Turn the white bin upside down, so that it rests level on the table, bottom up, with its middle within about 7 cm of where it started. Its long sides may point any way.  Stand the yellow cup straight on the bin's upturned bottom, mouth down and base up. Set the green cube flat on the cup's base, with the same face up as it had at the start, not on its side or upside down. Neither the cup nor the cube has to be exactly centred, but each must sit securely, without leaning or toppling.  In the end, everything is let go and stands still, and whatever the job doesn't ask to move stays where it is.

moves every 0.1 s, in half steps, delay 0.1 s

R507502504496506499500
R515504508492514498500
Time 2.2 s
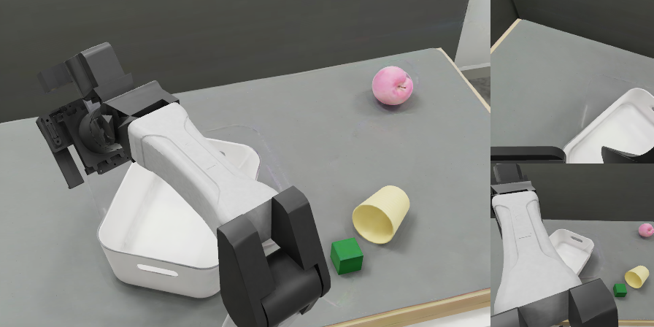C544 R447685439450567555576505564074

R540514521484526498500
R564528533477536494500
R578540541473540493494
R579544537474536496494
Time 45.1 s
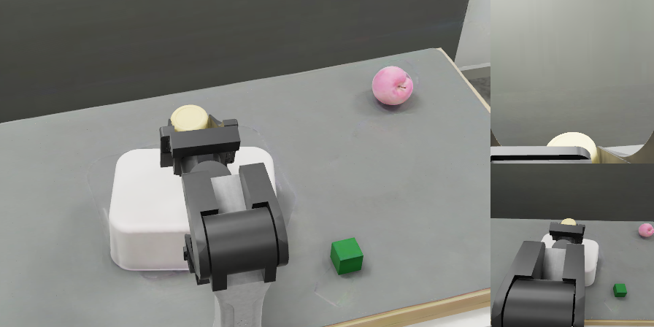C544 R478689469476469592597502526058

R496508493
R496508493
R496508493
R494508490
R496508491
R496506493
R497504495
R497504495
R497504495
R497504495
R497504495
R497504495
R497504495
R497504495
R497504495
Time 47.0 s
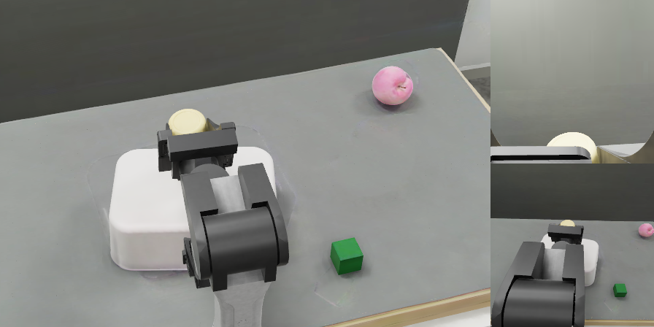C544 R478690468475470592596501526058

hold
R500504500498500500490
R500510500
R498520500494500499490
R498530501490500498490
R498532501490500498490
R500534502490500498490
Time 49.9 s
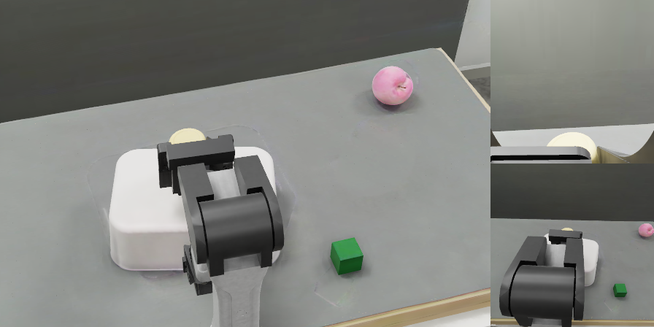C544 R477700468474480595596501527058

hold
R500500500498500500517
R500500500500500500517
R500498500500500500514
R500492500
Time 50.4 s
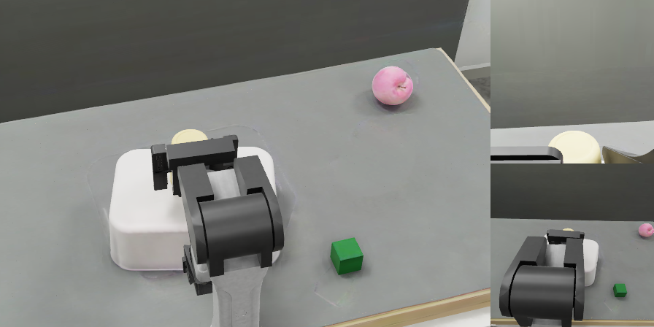C544 R477701468474482595596501526075

R500492500
R500492500
R500492500
R503468488
R506446477
R509408465512500503500
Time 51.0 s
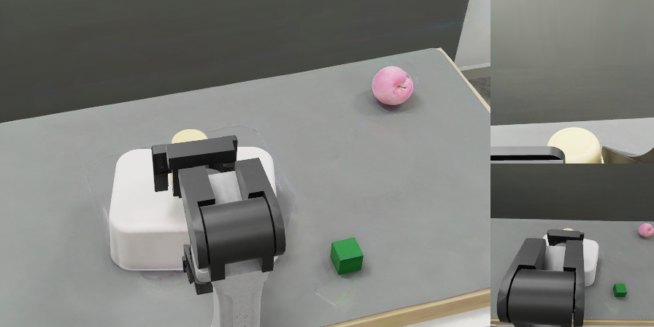C544 R477701467474485595596501526074

R511388457519500505500
R531392460511502499500
R550396467504506493500
R567412480498510483500
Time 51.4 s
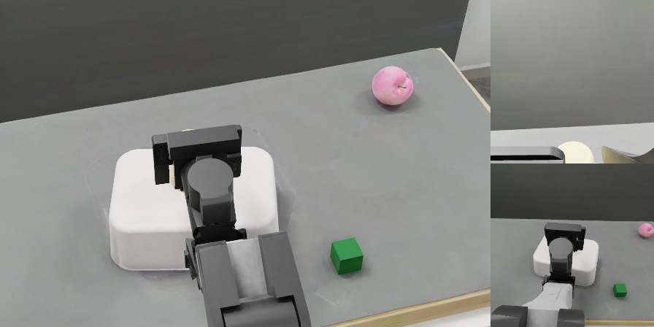C544 R480690460475487596597501526074

R575422490496512476500
R576458493487510470500
R576480493482508466500
R575486490482506466500
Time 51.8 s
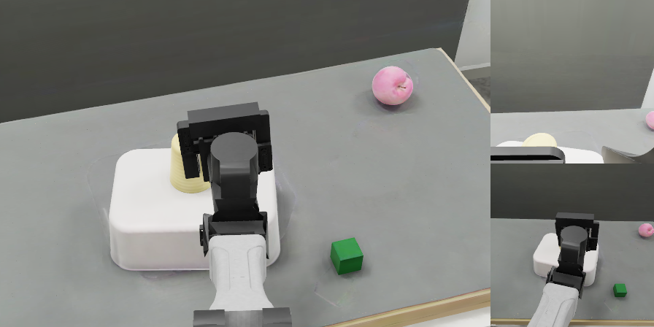C544 R494687457483504598598493518074

R573484488482504466500
R549472494492500475500
R547474493491498477500
R556488490483500477500
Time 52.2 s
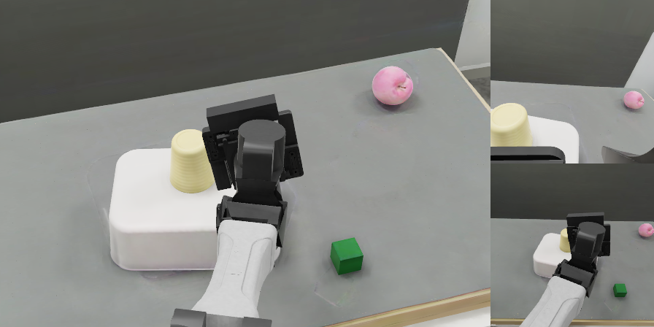C544 R505692454489523597597482516074

R553492493486500480500
R556498491484498482500
R559504486478498482500
R557502488481498485500
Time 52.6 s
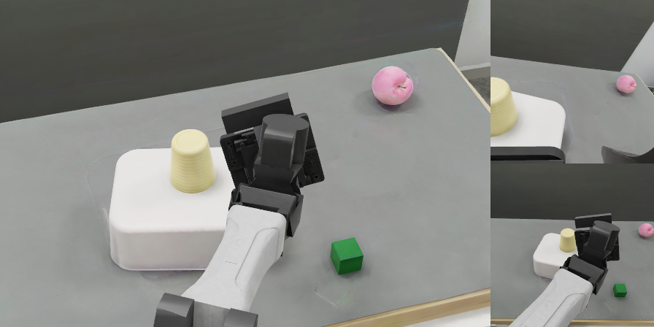C544 R513696450493539592596478517074

R557502488483496487500
R560506484478496488500
R558508484480496491500
R560512484479494493500
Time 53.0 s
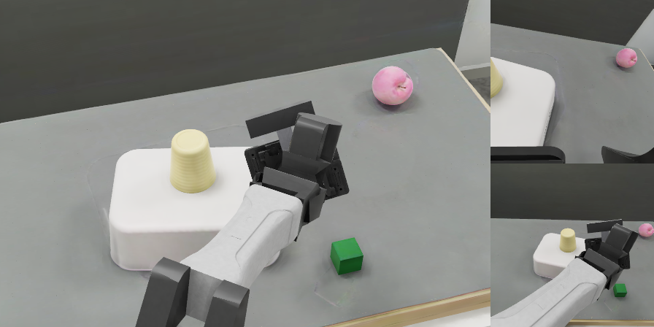C544 R523703445495556583595478520074

R561516478479494495500
R561518478480494497500
R559522478481492501500
R557522479483492504500
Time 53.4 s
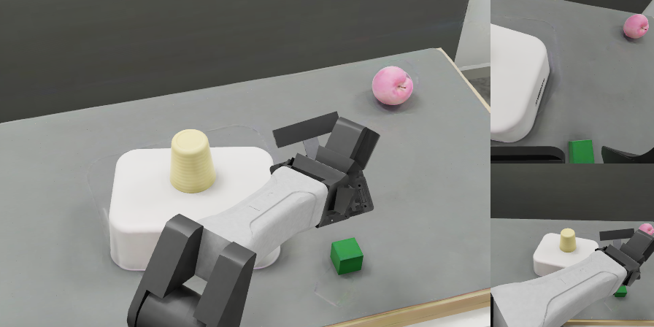C544 R531710438494570571596484524074

R554522483484492504500
R539506493494492500500
R533504500500494502500
R529504501499496504500
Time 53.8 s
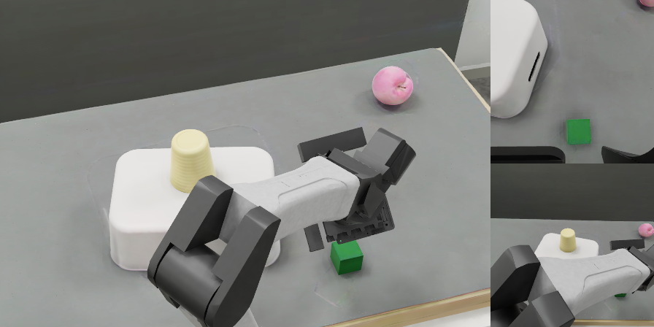C544 R537717433488577562596493527074

R529510499499498506500
R525508498499498506500
R524502502501500504500
R521498507
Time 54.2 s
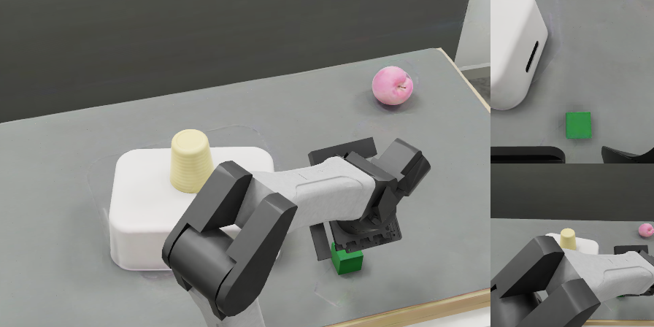C544 R539721431484579559596499529074

R520498511
R517500513
R518504511
R513508507
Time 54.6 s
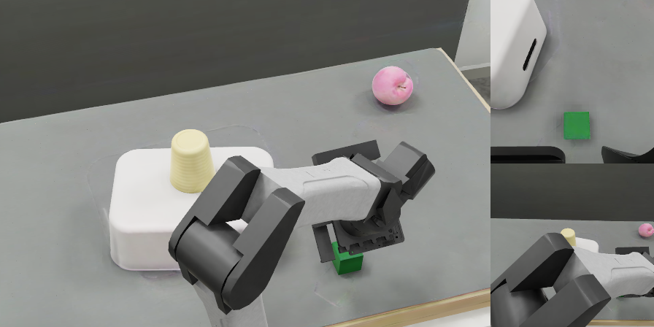C544 R540722432483579559596499529074

R510508502
R506508500
R504508499
R504506499
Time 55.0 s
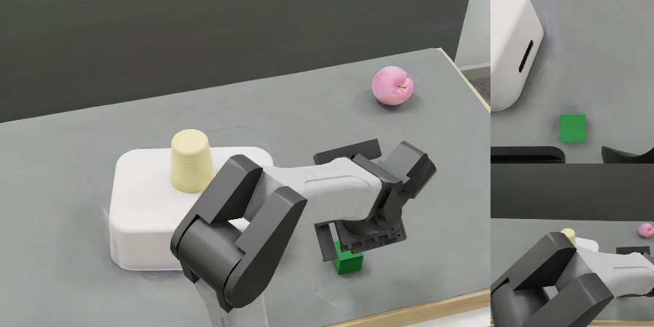C544 R541722433484579560596497529074

R503506497
R505506497
R504506499
R504506499
R505506497
R505506497
R505506497
R502506499
R502506499
R502506499
R502506499
R499526510496500507500
R497544522493498511500
R495540519494498509500
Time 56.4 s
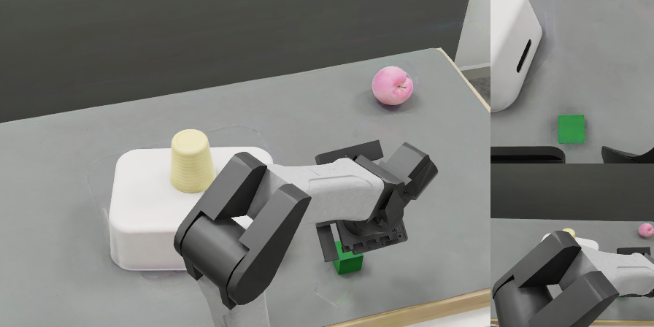C544 R542725434483579559596499529074

R492532523496500507500
R494524525499502506500
R490530524496502507500
R492524515494504507500
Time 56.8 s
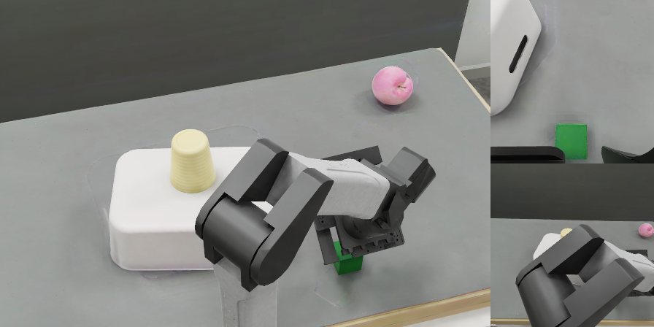C544 R541731437479580557595502532074

R495520513497504505500
R497516514497506503500
R497516514497504503500
R495518511495504505500
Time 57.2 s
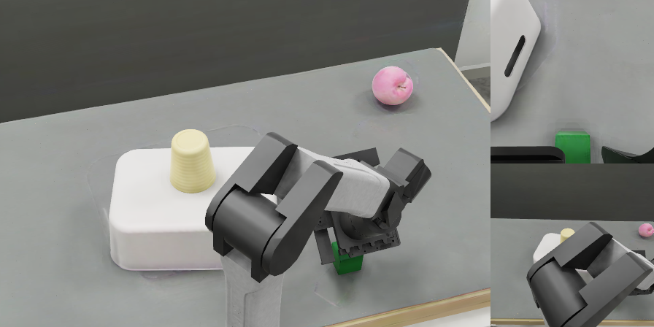C544 R540733439477580556595504532074

R498516508495504503500
R499514510498506501500
R501512513
R498512508496506501500
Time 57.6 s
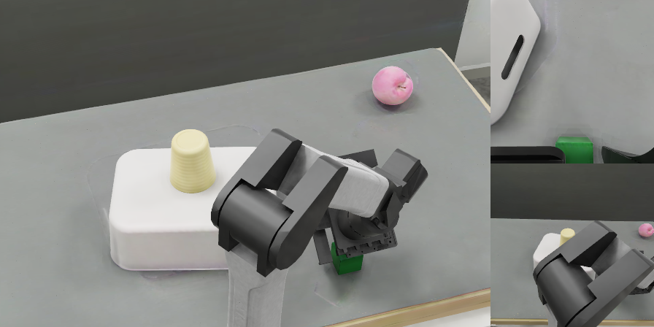C544 R540735441477580556595505532074

R496512501493504502500
R498508500495504503500
R500506498497504503500
R500504498
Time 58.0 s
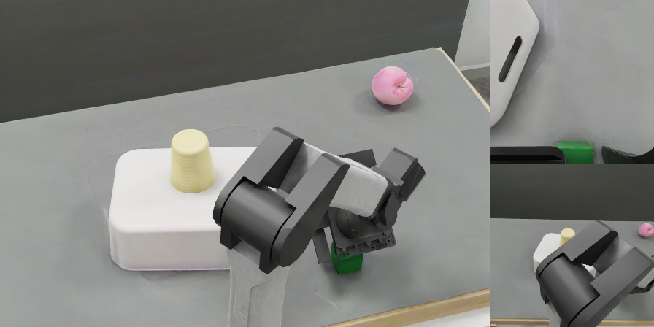C544 R539737441477580555595506532074

hold
hold
hold
hold
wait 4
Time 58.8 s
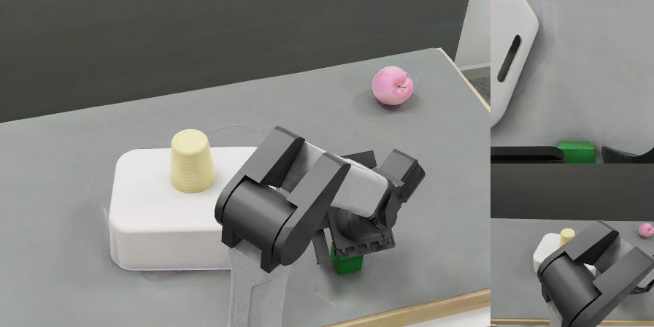C544 R539737441476580555595507530074

hold
R503498503500500498460
R503498503500500498460
R503498503500500498465
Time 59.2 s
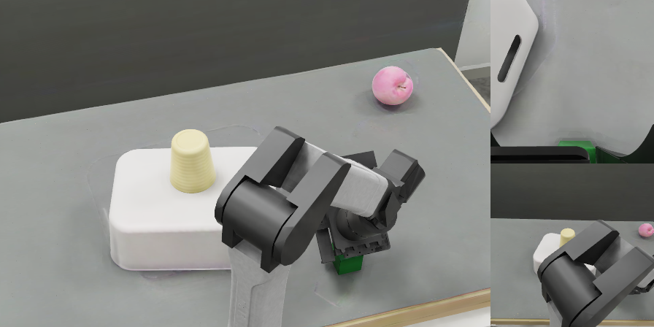C544 R539737441476580555595508530049

R503498503500500498486
R504498501500500498488
R504498501499500498488
R504498501500500498488
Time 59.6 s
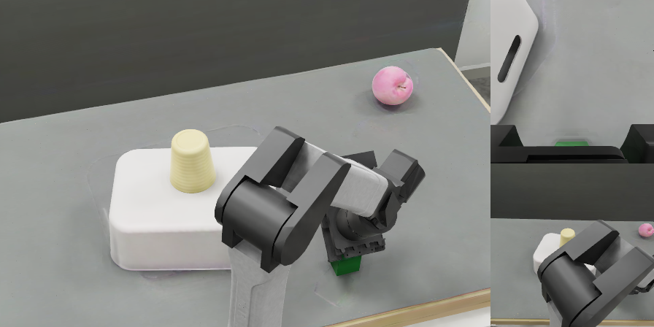C544 R539737441476580555595508530037

R506474501503500495490
R506450501506500493490
R500408506506500491490
R503368519509500490490
R497344545514500485490
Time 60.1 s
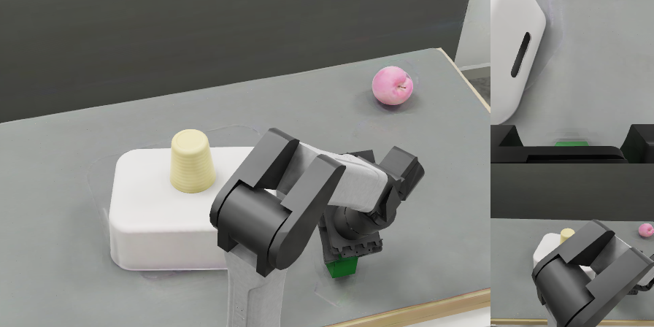C544 R537732438474582551595512529037

R481344557514500485490
R454360559509502490490
R442372558506504491490
R432380555508508492490
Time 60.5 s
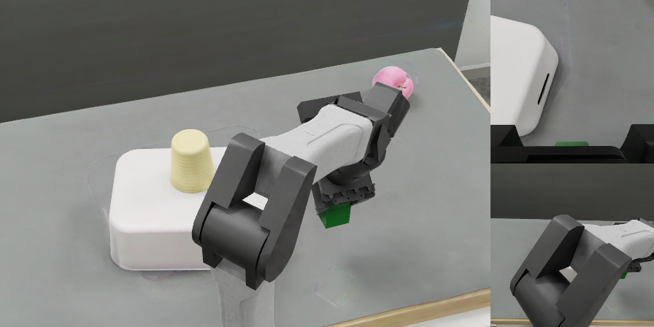C544 R531711447476583551594508532037

R425384551510510494490
R418388545509512496490
R413390544511514497490
R407398540513514499490
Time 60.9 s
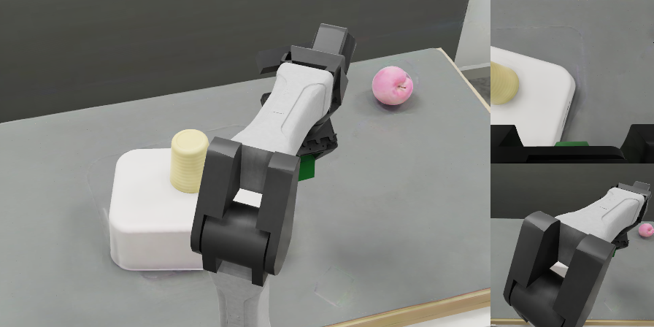C544 R517696456478583551594505533037

R403408533512514501490
R414426523512514503490
R425440520509514504490
R433450514507514504490
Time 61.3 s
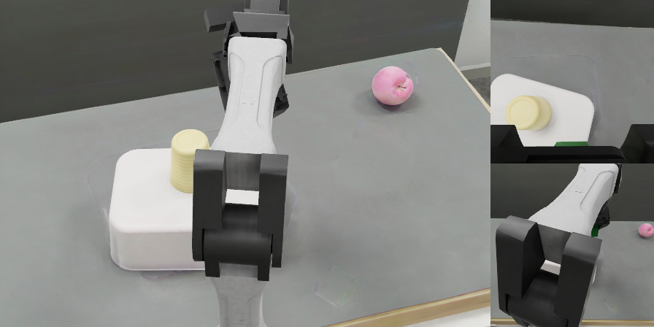C544 R500682461478580557595503532037

R458464512505514503490
R452468509507512504490
R447472507509510506490
R441470506509508506490
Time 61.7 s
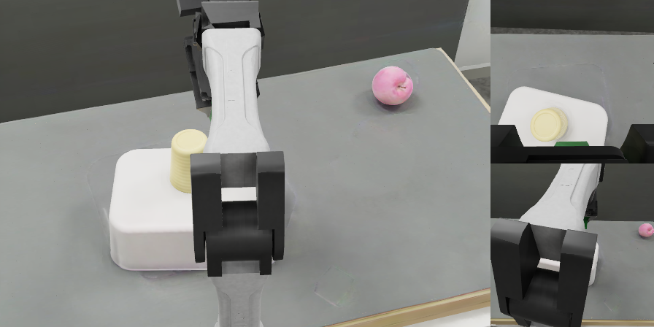C544 R490678463480578559596504528037

R453470507511506507490
R466482510511508505490
R475496510511508505490
R476506504509506504490
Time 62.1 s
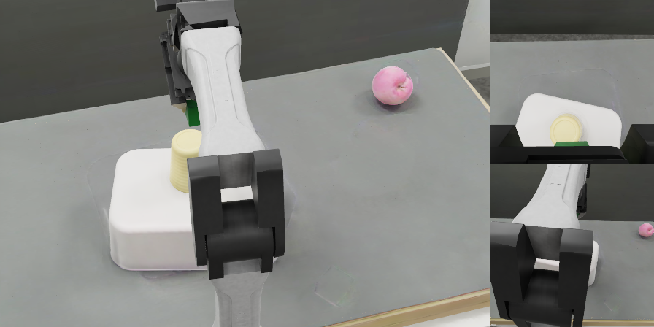C544 R482676464478576562596506527037

R479516493503504503490
R486510488
R492502490505502503490
R498502491507502504490
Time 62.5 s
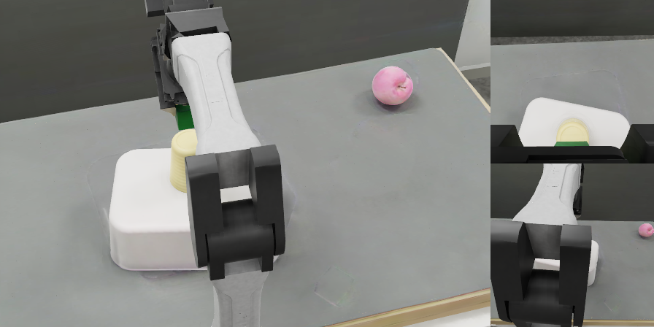C544 R478680465479575562597506525037

R499504489506500501490
R499502489
R501498490506500501490
R501492490508500502490
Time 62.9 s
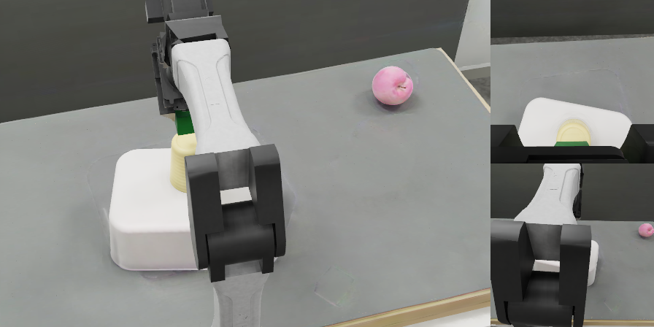C544 R478683465479575562597507524037

R501488488508500502490
R501484490508500502490
R501484490506500501490
R501484490506500501490
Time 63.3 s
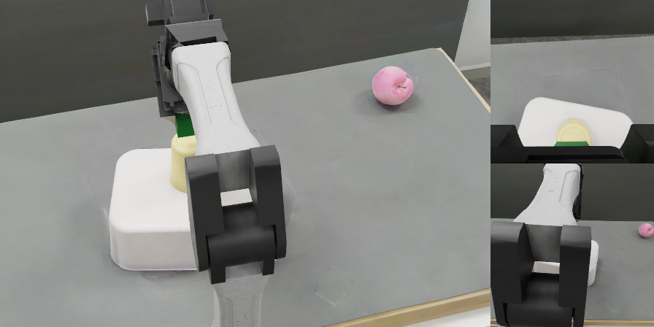C544 R478683465479575563597507524037

R501484490506498501490
R500484492506498501490
R500484492506498501490
R500484492506498501490
R500484492506498501490
R501484490506498501490
R500486492506498501490
R500492494
R499498496
R499502496
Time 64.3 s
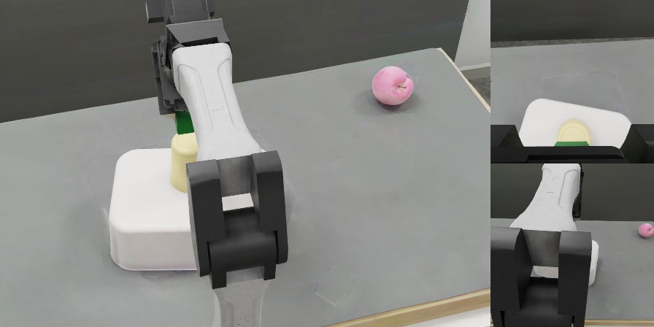C544 R478681464479574564597507524037

hold
R501502496
hold
hold
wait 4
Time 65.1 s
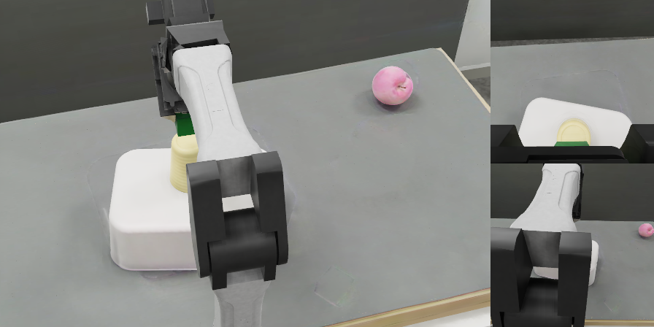C544 R478682464479574564597507524037

hold
hold
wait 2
R497512514498500500490
R496524526496502499490
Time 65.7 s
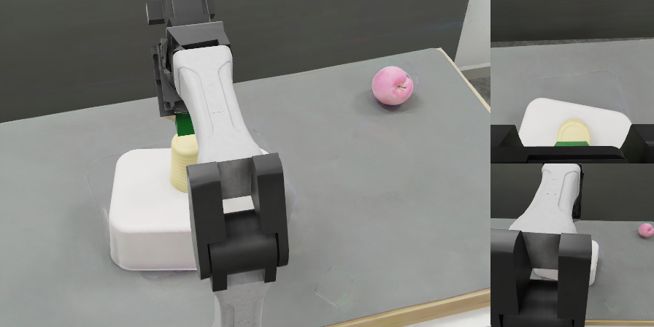C544 R478681464478573565597507524037

R495536530492502498490
R496548532488502497490
R496550530488502497490
R498540524490502498490
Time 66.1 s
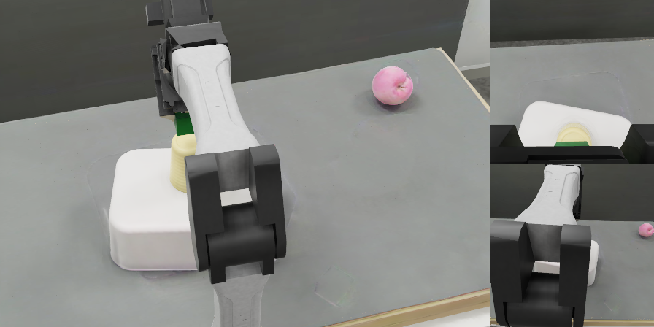C544 R477685467479574564597507524036

R499532518492502498490
R500532515490502498490
R498534514490500498490
R499538512488500497490
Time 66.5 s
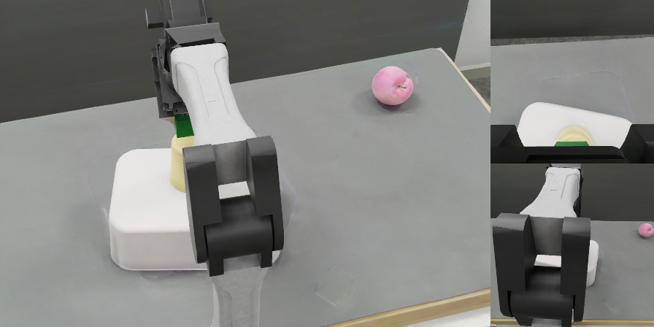C544 R477687468479575563597507524036

R499534512490500498490
R498532510490500498490
R498532508490500498490
R500528508490500498490
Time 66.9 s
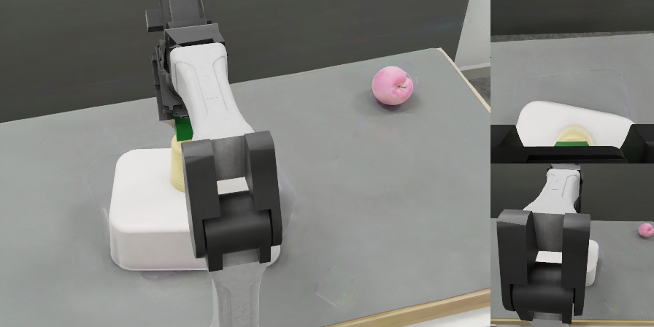C544 R477689469479577561597507524036

R500526508490500498490
R498524508492500498490
R498520508492500498490
R499520506494500499490
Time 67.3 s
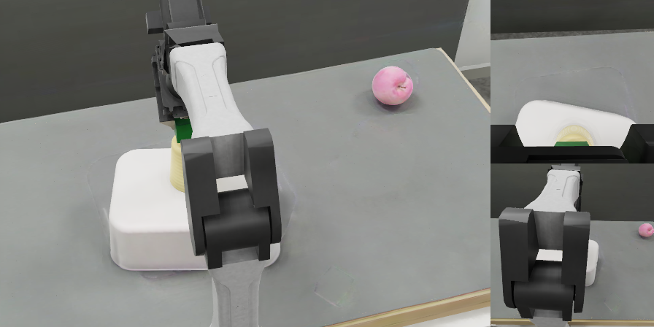C544 R477690469479577560597507524036

R500518506494500499490
R500520506492500498490
R499520506492500498490
R499518506494500499490
R499518506494500499490
R500520506492500498490
R500518506494500499490
R499518506494500499490
R499520506492500498490
R499520506492500498490
R500520508494500499490
R500522508494500499490
R500522506492500498490
R499524506492500498490
R499522506494500499490
R499522506494500499490
R500524506492500498490
R499524506492500498490
R499524506492500498490
R499524506492500498490
R500524506492500498490
R500524506492500498490
R501518504
R499512504
R499510504
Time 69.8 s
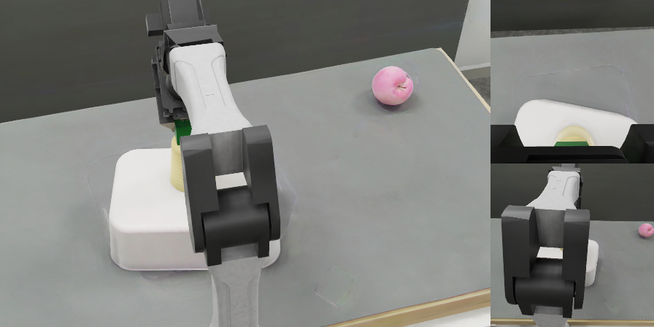C544 R477692470480578559597507524036

R499510504
R499510504
R499510504
R499510504
R500508502
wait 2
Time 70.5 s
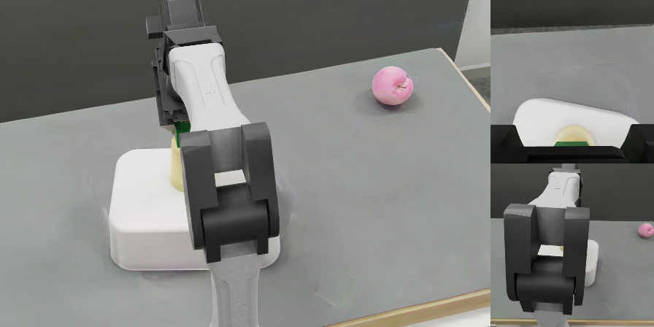C544 R477694470480579558597507524036

hold
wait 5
R501496502
R501496504
R499496504
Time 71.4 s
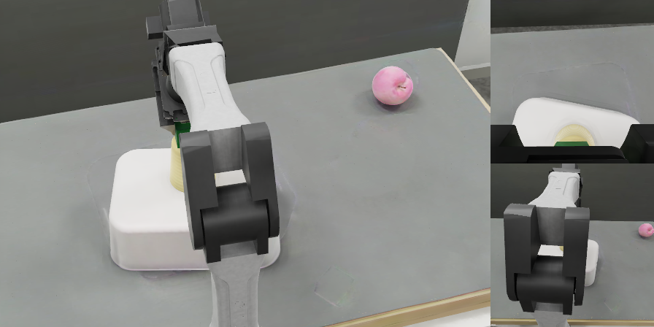C544 R477694470480580557597507524036

R499496504
R499496504502500499539
R499496504502500499539
R501496504502500500529
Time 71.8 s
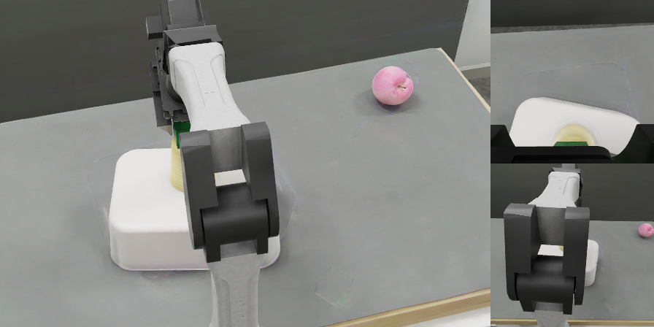C544 R477694470480580557597507524055

R501496504502502500508
R501496504
R499496504
R501496504
R502476500508502502500
R503456497514502502500
R505430487520502503500
R507402479526502504500
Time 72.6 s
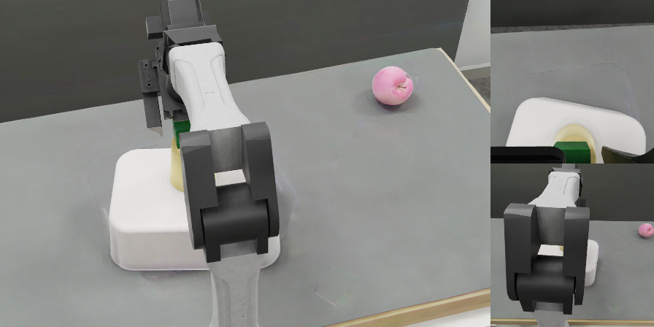C544 R477693469480580557597507524074

R511392466528502505500
R512396460527502507500
R511418457521500505500
R510436461516500504500
